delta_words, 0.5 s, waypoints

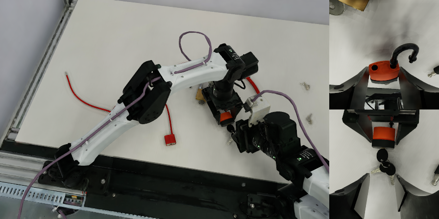R 237 792 360, -35 60 72, 91 1 42, 40. L 203 834 439, 9 99 -4, 94 -8 33, 47. Camera 867, 1 87 49, 100 -1 0

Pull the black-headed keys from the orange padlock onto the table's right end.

R left 19 down 30 away 20 tipaway 1 cw 6 tipright 1 open 1 L left 3 down 7 near 2 cw 1 close 45
